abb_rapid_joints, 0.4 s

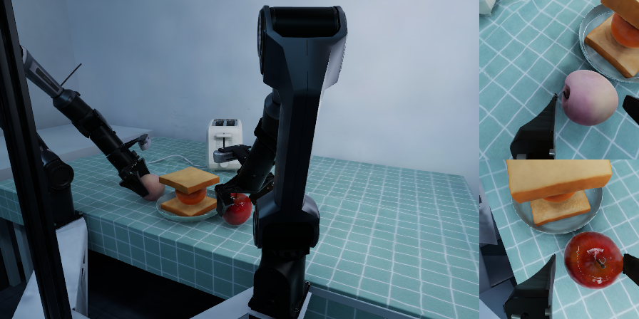R joints 28 74 -24 46 27 -77, 179 -120 55, 20 45 -87, 90 -43 -1, 93. L joints -6 68 -15 -61 31 96, 186 178 45, 34 -46 -82, -81 -59 0, 94. Camera -426 -435 371, 85 44 -29, 46 -89 0
T_ROB_R: MoveAbsJ [27.9,74.1,-23.9,46.2,26.7,-76.7], vmax, fine, tool0;
T_ROB_R: g_MoveTo 93.4;
T_ROB_L: MoveAbsJ [-5.9,68.4,-15.3,-60.5,31.0,96.4], vmax, fine, tool0;
T_ROB_L: g_MoveTo 93.7;

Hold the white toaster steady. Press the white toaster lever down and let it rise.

T_ROB_R: MoveAbsJ [24.1,69.9,-38.9,35.2,42.3,-64.8], vmax, fine, tool0;
T_ROB_R: g_MoveTo 75.6;
T_ROB_L: MoveAbsJ [-1.0,61.8,-31.1,-40.5,45.8,71.1], vmax, fine, tool0;
T_ROB_L: g_MoveTo 76.1;
